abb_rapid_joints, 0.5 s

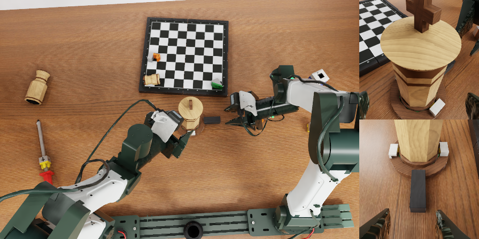R joints -3 114 57 -38 -58 -94, 303 -124 48, 1 84 -54, 100 -2 -2, 40. L joints -34 81 15 40 10 4, 273 28 96, 64 -64 -43, -70 -71 2, 86. Camera 8 26 895, 33 0 -94, -5 -100 -1
T_ROB_R: MoveAbsJ [-3.5,113.7,56.6,-38.3,-57.5,-94.3], vmax, fine, tool0;
T_ROB_R: g_MoveTo 40.5;
T_ROB_L: MoveAbsJ [-34.3,81.0,15.1,39.6,10.5,3.9], vmax, fine, tool0;
T_ROB_L: g_MoveTo 86.2;

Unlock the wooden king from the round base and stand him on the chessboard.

T_ROB_R: MoveAbsJ [0.8,118.2,53.7,-24.4,-59.2,-87.8], vmax, fine, tool0;
T_ROB_R: g_MoveTo 40.0;
T_ROB_L: MoveAbsJ [-35.8,93.5,20.2,47.5,9.4,3.7], vmax, fine, tool0;
T_ROB_L: g_MoveTo 85.4;
